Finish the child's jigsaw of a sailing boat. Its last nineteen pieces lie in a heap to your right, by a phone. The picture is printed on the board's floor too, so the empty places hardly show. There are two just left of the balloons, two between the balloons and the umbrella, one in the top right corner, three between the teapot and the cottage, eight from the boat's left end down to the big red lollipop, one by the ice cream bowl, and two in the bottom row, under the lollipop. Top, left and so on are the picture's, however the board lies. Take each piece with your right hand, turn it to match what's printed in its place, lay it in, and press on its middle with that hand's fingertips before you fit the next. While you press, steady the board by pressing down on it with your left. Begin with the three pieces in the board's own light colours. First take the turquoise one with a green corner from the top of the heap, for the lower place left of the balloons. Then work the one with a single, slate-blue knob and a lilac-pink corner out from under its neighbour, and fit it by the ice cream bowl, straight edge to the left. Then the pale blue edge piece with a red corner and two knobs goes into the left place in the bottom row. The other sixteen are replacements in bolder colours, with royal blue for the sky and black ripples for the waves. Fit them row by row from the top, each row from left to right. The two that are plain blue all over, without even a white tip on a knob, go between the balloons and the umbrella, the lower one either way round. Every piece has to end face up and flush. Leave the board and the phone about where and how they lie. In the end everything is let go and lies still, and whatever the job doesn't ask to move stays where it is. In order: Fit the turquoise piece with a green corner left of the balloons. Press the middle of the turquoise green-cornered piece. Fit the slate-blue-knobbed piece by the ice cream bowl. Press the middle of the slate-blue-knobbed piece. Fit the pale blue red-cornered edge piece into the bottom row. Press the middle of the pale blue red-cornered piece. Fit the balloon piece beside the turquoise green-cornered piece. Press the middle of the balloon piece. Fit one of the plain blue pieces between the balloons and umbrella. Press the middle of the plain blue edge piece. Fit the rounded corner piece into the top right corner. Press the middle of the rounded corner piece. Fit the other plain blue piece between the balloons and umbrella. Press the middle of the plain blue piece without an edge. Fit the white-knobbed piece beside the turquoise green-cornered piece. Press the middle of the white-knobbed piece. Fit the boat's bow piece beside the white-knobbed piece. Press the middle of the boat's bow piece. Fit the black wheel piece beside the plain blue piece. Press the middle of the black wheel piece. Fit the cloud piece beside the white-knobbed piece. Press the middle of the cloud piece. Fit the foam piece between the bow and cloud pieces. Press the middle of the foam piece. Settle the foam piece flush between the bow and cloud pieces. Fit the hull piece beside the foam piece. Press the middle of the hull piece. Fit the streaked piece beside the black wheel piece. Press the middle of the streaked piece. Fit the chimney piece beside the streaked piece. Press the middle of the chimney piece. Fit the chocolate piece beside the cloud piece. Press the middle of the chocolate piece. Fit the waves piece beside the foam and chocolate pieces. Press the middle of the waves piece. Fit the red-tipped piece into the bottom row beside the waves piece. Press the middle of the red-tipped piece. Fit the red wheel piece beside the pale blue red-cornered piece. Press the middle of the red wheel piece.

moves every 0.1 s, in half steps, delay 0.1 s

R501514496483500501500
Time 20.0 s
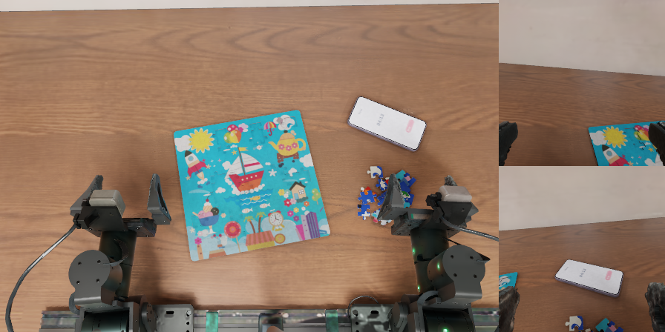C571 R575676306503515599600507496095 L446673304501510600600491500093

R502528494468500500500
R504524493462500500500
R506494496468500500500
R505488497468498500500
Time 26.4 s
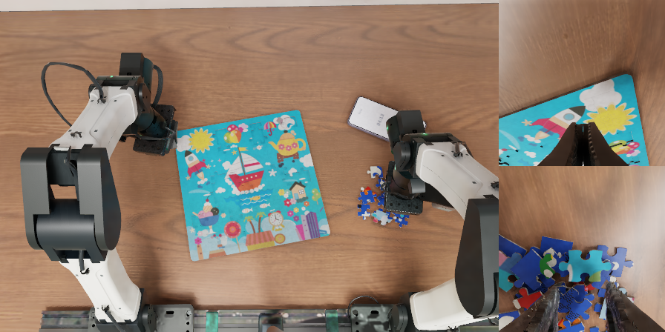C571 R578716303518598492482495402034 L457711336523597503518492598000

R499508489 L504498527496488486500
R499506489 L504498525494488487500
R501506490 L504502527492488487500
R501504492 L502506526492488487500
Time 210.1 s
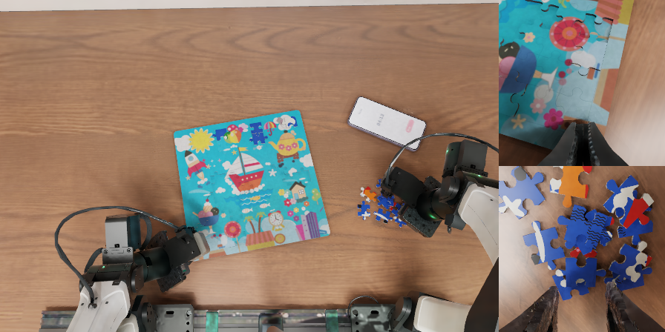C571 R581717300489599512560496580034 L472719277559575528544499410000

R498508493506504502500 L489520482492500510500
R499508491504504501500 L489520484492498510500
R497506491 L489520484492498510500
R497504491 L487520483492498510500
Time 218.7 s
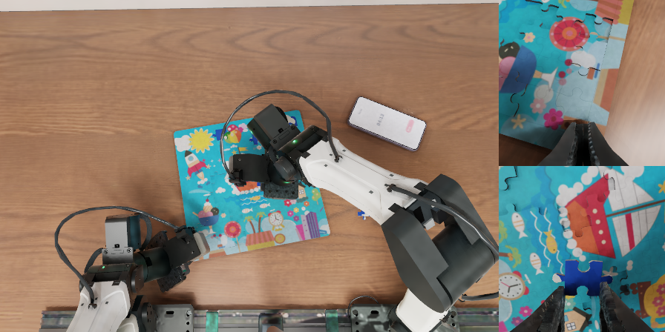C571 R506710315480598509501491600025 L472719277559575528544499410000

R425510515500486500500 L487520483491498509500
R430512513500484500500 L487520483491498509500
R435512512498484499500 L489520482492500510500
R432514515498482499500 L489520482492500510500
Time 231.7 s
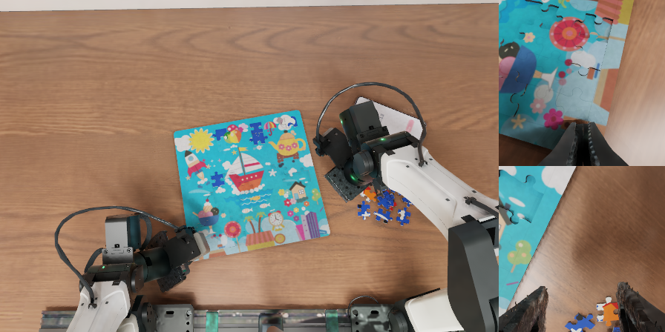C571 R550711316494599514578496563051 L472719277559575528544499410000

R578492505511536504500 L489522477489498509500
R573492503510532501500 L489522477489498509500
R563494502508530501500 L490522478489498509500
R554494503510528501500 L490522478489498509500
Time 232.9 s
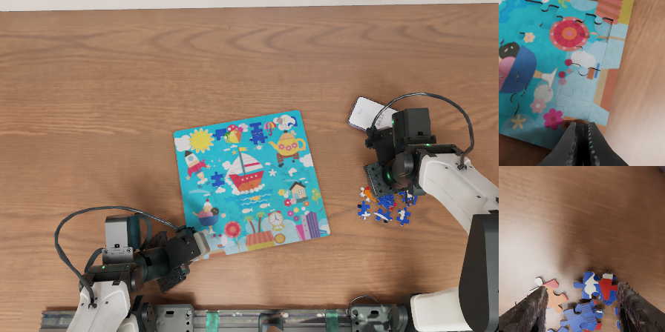C571 R570716317500598518596495527051 L472719277559575528544499410000

R516508495503512499500 L488522479489498509500
R513508494503508499500 L489522477489498509500
R513506494503506499500 L490522478489498509500
R510502495503506499500 L490522478489498509500
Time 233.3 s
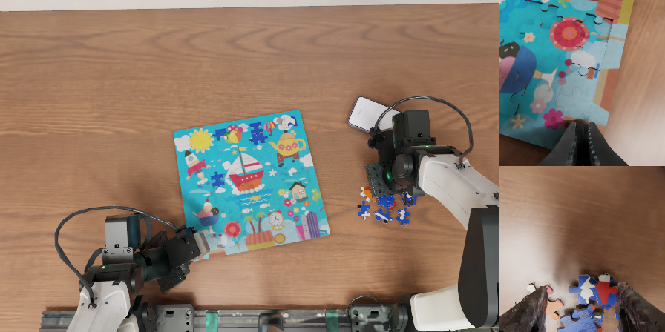C571 R571718317501598518597495522051 L472719277559575528544499410000

R512498496 L489522477489498509500
R511496497 L488522479489498509500
R511494497 L488522479489498509500
R511494497 L489522477489498509500
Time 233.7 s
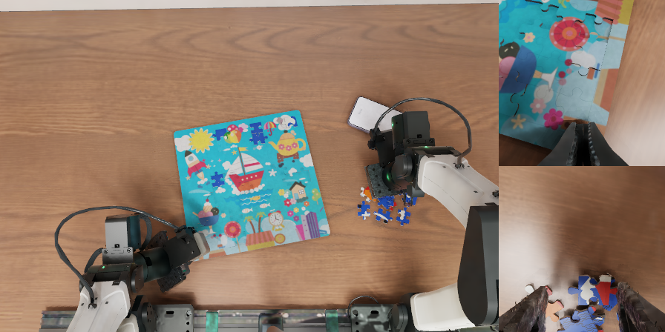C571 R571719317501598517598495521051 L472719277559575528544499410000

R509492499 L489522477489498509500
R506490502 L490522478489498509500
R503488505 L490522478489498509500
R501490504 L489522477489498509500
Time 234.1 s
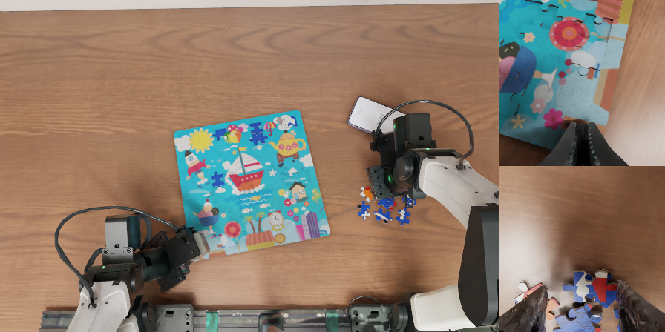C571 R572719316502598517598495520051 L472719277559575528544499410000

R501494503 L488522479489498509500
L488522479489498509500
L489522477489498509500
L489522477489498509500
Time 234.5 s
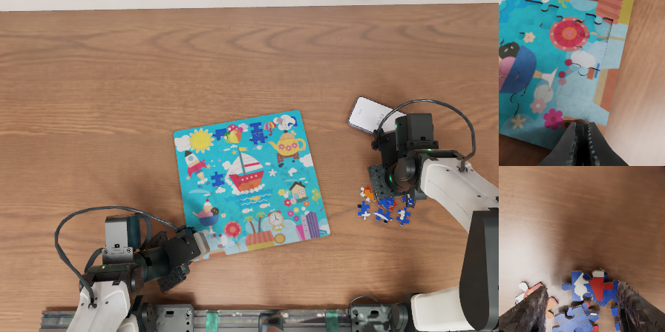C571 R572718316502598519598495519051 L472719277559575528544499410000

L490522478489498509500
R502502501 L490522478489498509500
R504506501 L489522477489498509500
R506510502500502500500 L488522479489498509500
R506512500 L488522479489498509500
R503518497 L489522477489498509500
R502522494 L489522477489498509500
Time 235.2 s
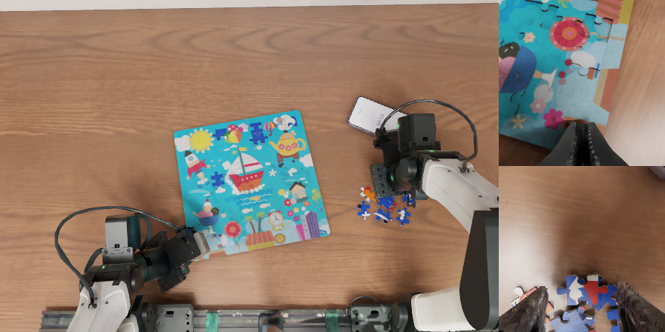C571 R573718317502598521598494518051 L472719277559575528544499410000

R501522492 L490522478489498509500
R499520491494500500500 L489522477489498509500
R499518491494500500500 L489522477489498509500
R499518491494500500500 L489522477489498509500
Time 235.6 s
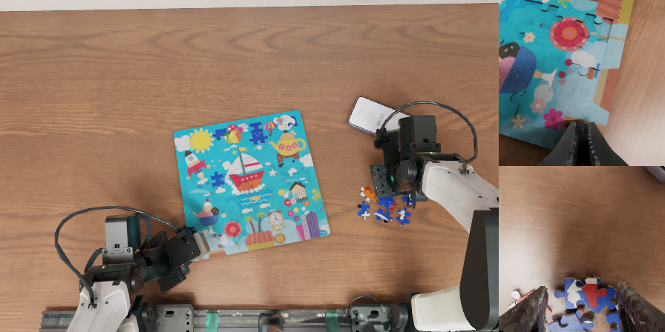C571 R573719318502597522598494518051 L472719277559575528544499410000

R499518491494500500500 L489522477489498509500
R501516492494500500500 L489522477489498509500
R500514494494500500500 L489522477489498509500
R499508496 L490522478489498509500
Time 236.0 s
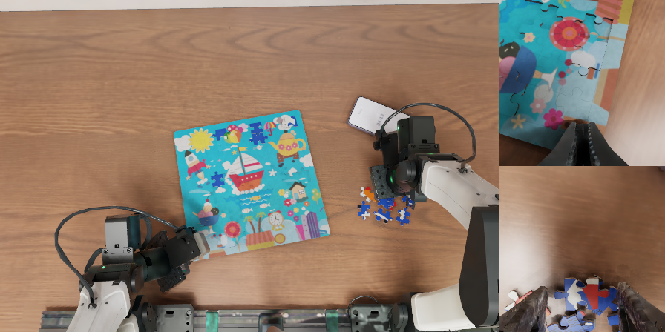C571 R573720317502598521598494518051 L472719277559575528544499410000

L489522477489498509500
L489522477489498509500
L489522477489498509500
L489522477489498509500
L489522477489498509500
R499500502500500500487 L490522478489498509500
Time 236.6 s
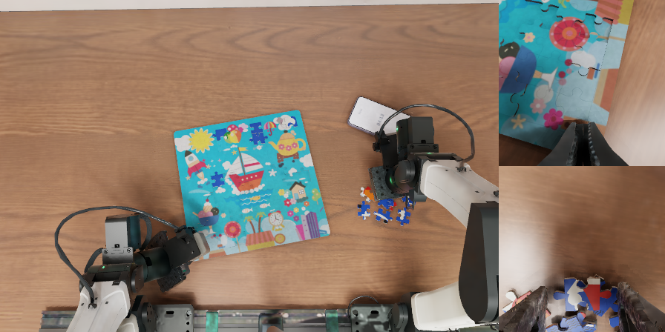C571 R573721316502598520598494518051 L472719277559575528544499410000

R499500502500500500487 L490522478489498509500
R499498502500500500493 L489522477489498509500
L488522479489498509500
L488522479489498509500
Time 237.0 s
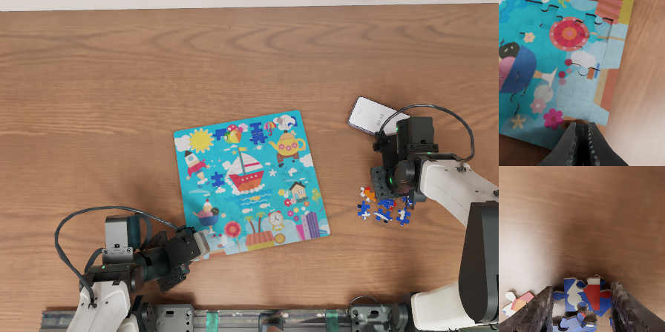C571 R573721316502598519598494518041 L472719277559575528544499410000

L489522477489498509500
R500490506504500501507 L489522477489498509500
R499480510508500501500 L489522477489498509500
R499468516513500500500 L490522478489498509500
R499454523519498500500 L490522478489498509500
R499458521516498501500 L489522477489498509500
R499468516513498500500 L488522479489498509500
R499480510508498501500 L488522479489498509500
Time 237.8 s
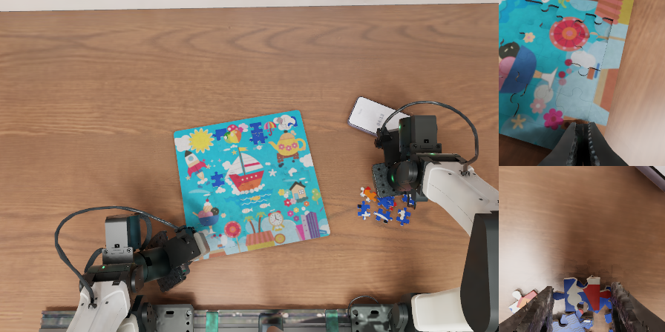C571 R573718318502597524598494517041 L472719277559575528544499410000

R499480510508498501500 L489522477489498509500
R499480510508498501500 L489522477489498509500
R499480510508498501500 L489522477489498509500
R499484508 L489522477489498509500
R499492504 L490522478489498509500
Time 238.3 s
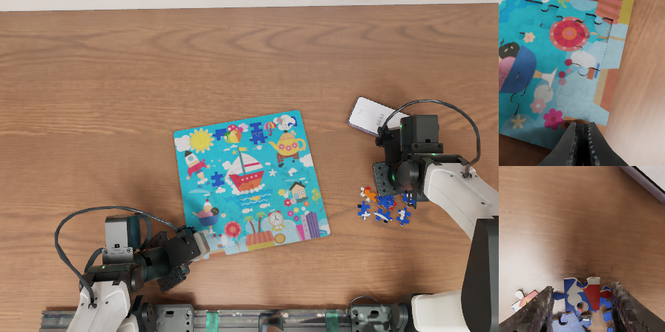C571 R573716319502596526598493517041 L472719277559575528544499410000

R499496502 L490522478489498509500
L489522477489498509500
L488522479489498509500
L488522479489498509500
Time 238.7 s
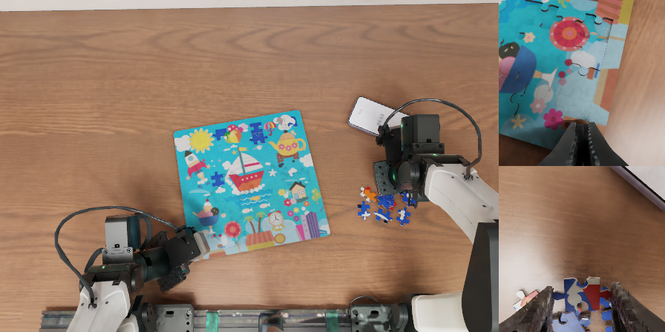C571 R573715319502596527598493517041 L472719277559575528544499410000

L489522477489498509500
R477492501497500501500 L489522477489498509500
R454482499 L490522478489498509500
R429474504 L490522478489498509500
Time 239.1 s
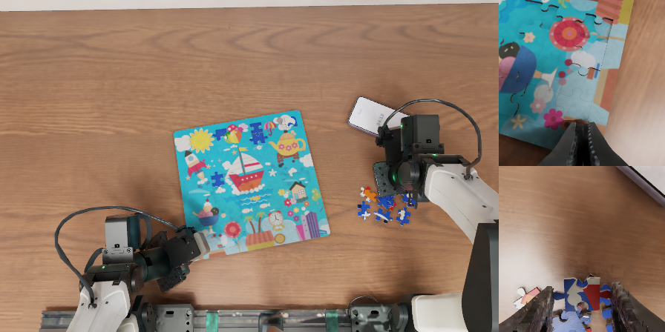C571 R572716318502597525598494518041 L472719277559575528544499410000

R417468517504504501500 L489522477489498509500
R415470516502508501500 L488522479489498509500
R442480515503512499500 L489522477489498509500
R443486513503512499500 L489522477489498509500
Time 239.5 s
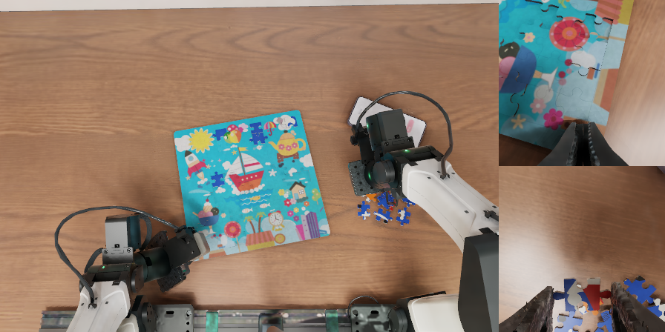C571 R559712318500597524597495522041 L472719277559575528544499410000

R436492508499512497500 L489522477489498509500
R418494506498508499500 L490522478489498509500
R441502508499510497500 L490522478489498509500
R441504506497510497500 L489522477489498509500
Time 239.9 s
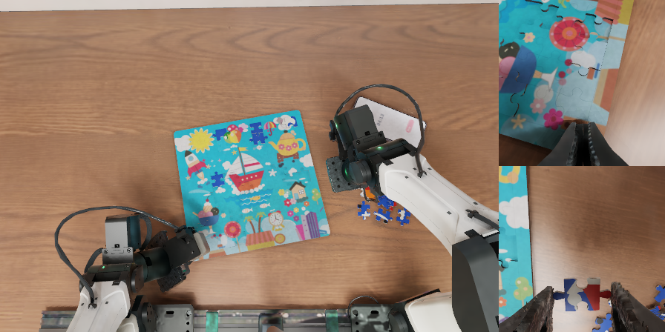C571 R548709319499597525598495522041 L472719277559575528544499410000

R435504506495510496500 L488522479489498509500
R416504506497508497500 L488522479489498509500
R439504507499508497500 L489522477489498509500
R439508505499510497500 L489522477489498509500
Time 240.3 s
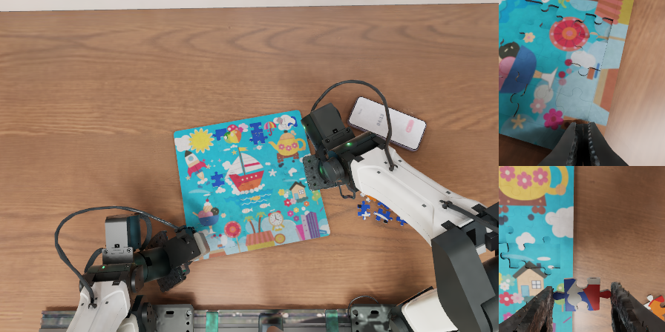C571 R536708319500597524598495521041 L472719277559575528544499410000

R433508505497510497500 L489522477489498509500
R417510504497508497500 L489522477489498509500
R437510504499508497500 L489522477489498509500
R440512503499508497500 L490522478489498509500
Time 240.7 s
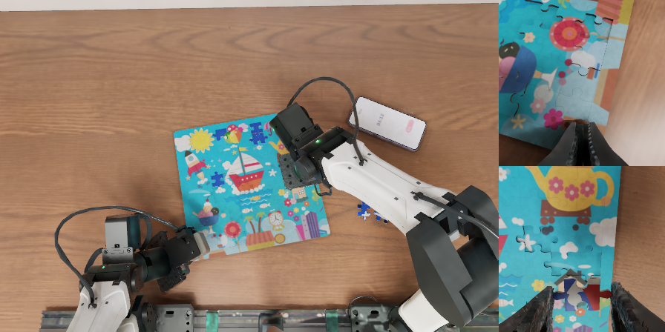C571 R525708319499597522598496521041 L472719277559575528544499410000

R432514503499508496500 L489522477489498509500
R415516503499506496500 L489522477489498509500
R436516502499506496500 L489522477489498509500
R438518503499508496500 L489522477489498509500
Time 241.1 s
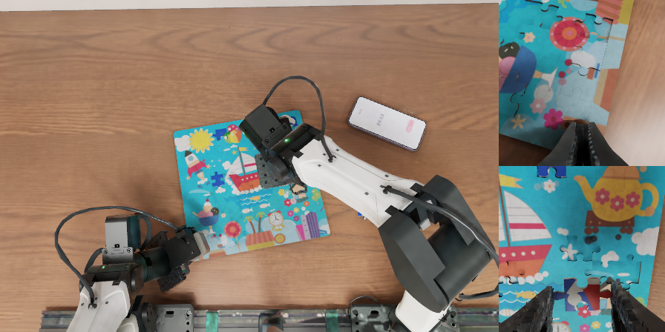C571 R514708319499598522598496521041 L472719277559575528544499410000

R431520504499508496500 L489522477489498509500
R413524503499506496500 L490522478489498509500
R437522500499506496500 L490522478489498509500
R443524500499506496500 L489522477489498509500
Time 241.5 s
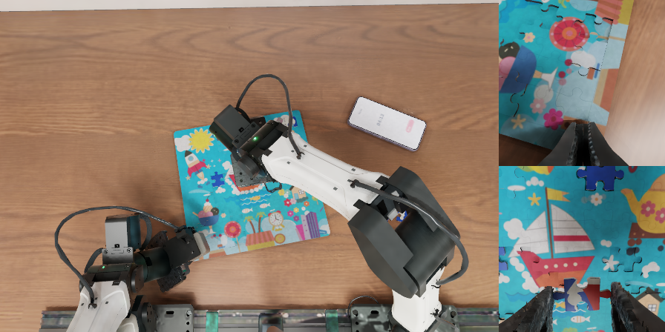C571 R502709320499598521598497520041 L472719277559575528544499410000

R449526502499506496500 L488522479489498509500
R444530503499504496500 L488522479489498509500
R451530496497504495500 L489522477489498509500
R465526497499504496500 L489522477489498509500
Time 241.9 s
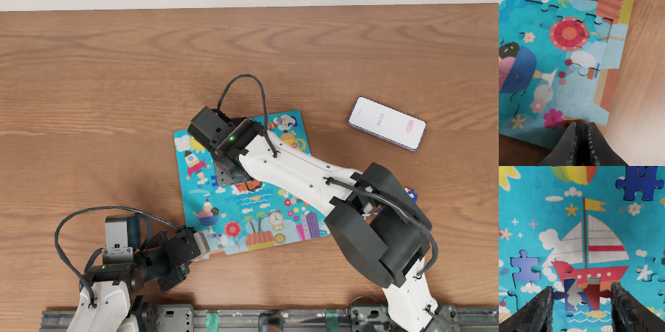C571 R494711320499598520598497520041 L472719277559575528544499410000

R471526499499504496500 L489522477489498509500
R475528498497504495500 L490522478489498509500
R476532496497504495500 L489522477489498509500
R477532494 L489522477489498509500
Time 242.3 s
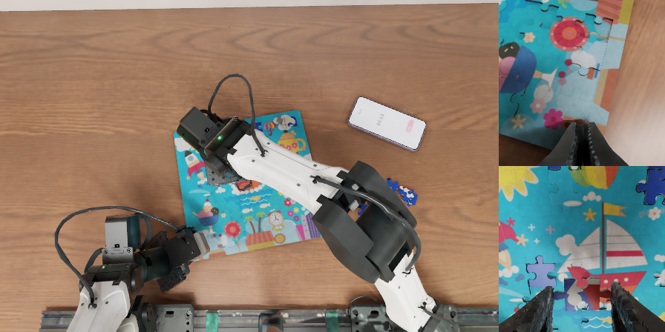C571 R490712321499598520598497519041 L472719277559575528544499410000

R482528492 L489522477489498509500
R485530493 L489522477489498509500
R489532494 L489522477489498509500
R494534494 L490522478489498509500
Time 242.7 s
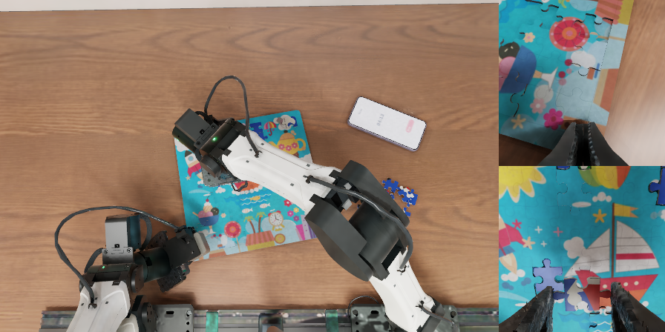C571 R488713320499598519598497518041 L472719277559575528544499410000

R494534494 L490522478489498509500
R494530494 L489522477489498509500
R494530494 L488522479489498509500
R494530494 L488522479489498509500
R494530494 L489522477489498509500
R494530494 L489522477489498509500
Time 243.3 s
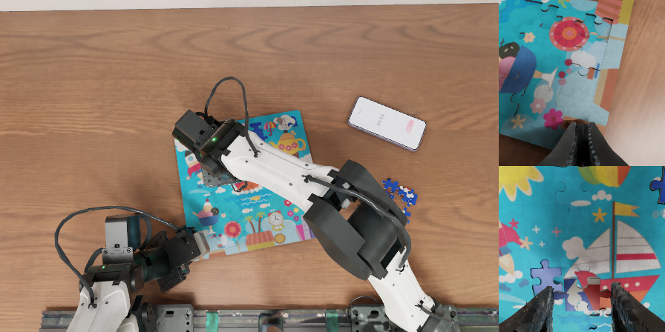C571 R488714320500598519598497518041 L472719277559575528544499410000

R495524496 L489522477489498509500
R496510501 L489522477489498509500
R496498505 L490522478489498509500
R496494505 L489522477489498509500
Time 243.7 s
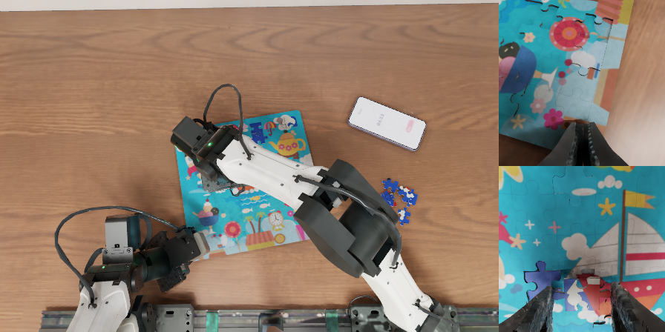C571 R488718319502598518598495518041 L472719277559575528544499410000

R497496503 L489522477489498509500
L489522477489498509500
L489522477489498509500
L489522477489498509500
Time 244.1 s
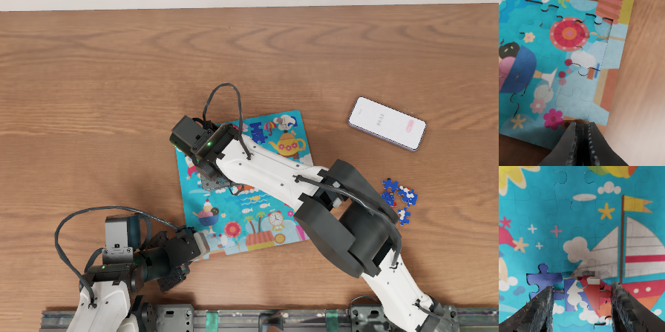C571 R487718320502598519598495517041 L472719277559575528544499410000

R498502499 L489522477489498509500
R498506499 L489522477489498509500
R498508499 L490522478489498509500
R499512497 L489522477489498509500
R501512496 L489522477489498509500
R501512496 L489522477489498509500
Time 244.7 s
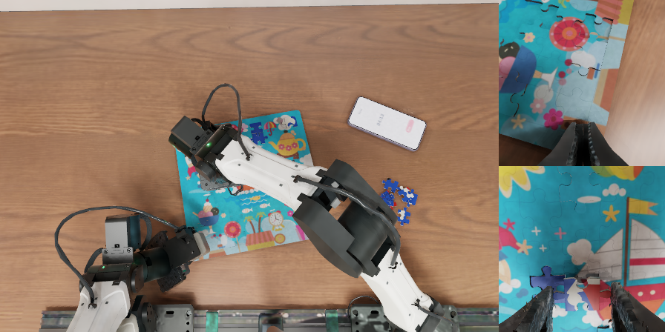C571 R487718320501598519598495517041 L472719277559575528544499410000

R504508495 L489522477489498509500
R506508496 L489522477489498509500
R506508496 L489522477489498509500
R506508496 L489522477489498509500
R508508496 L490522478489498509500
R506506496 L489522477489498509500
R506506496 L489522477489498509500
R506506496 L489522477489498509500
R506506496 L489522477489498509500
R506506496 L489522477489498509500
R506506496 L489522477489498509500
R505504497 L490522478489498509500
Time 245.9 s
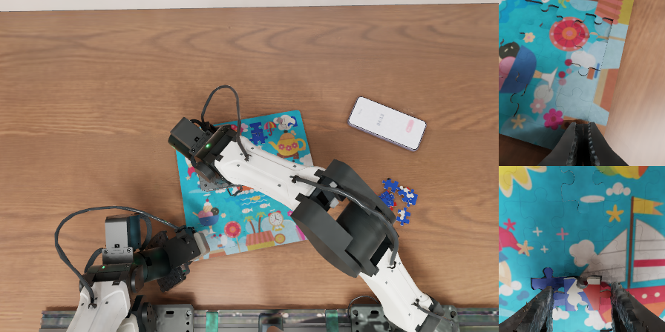C571 R486719320501598519598495517041 L472719277559575528544499410000

R503502499 L490522478489498509500
L489522477489498509500
L488522479489498509500
R504500501 L488522479489498509500
R504500501 L489522477489498509500
R503500503 L489522477489498509500
R503500503 L489522477489498509500
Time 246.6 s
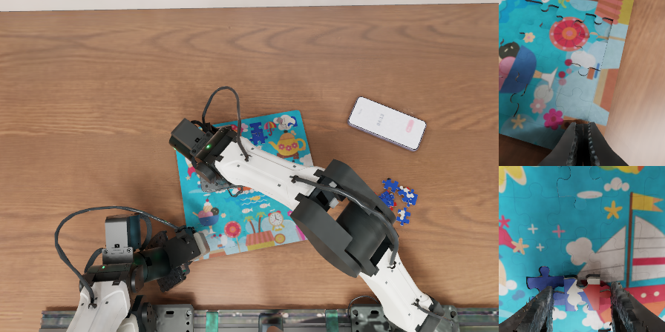C571 R487720319502598519598495518041 L472719277559575528544499410000

R503500503 L489522477489498509500
R503500503 L489522477489498509500
R503498505 L490522478489498509500
R501498504 L489522477489498509500
L489522477489498509500
L489522477489498509500
L489522477489498509500
L489522477489498509500
L489522477489498509500
L489522477489498509500
L489522477489498509500
L489522477489498509500
L490522478489498509500
L490522478489498509500
L489522477489498509500
R500498500500500500514 L488522479489498509500
R500498500500500500509 L488522479489498509500
R500492500501500503500 L489522477489498509500
R497486501505498504500 L489522477489498509500
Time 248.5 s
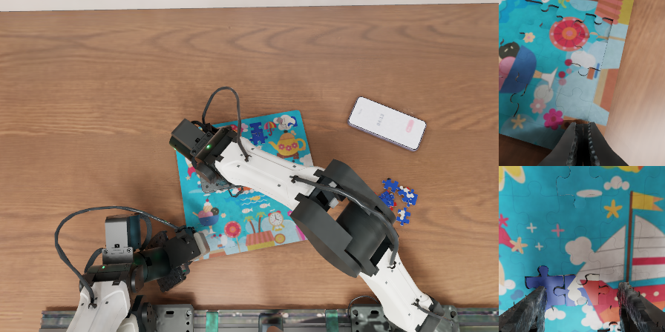C571 R487720319502598519598495518052 L472719277559575528544499410000

R496486501 L489522477489498509500
R494488498 L489522477489498509500
R496486501 L490522478489498509500
R495484503 L489522477489498509500
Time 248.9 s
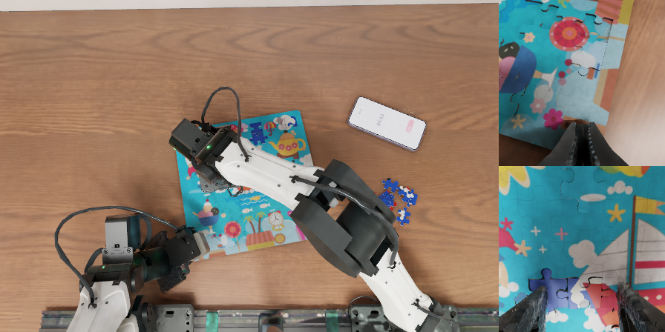C571 R486720320501598519598495518051 L472719277559575528544499410000

R493484502 L489522477489498509500
R495484503 L489522477489498509500
R495484503 L489522477489498509500
R495486503 L489522477489498509500
R495484503 L489522477489498509500
R495486503 L490522478489498509500
R492486504 L489522477489498509500
R491486503 L489522477489498509500
R493486502 L489522477489498509500
R496490501 L489522477489498509500
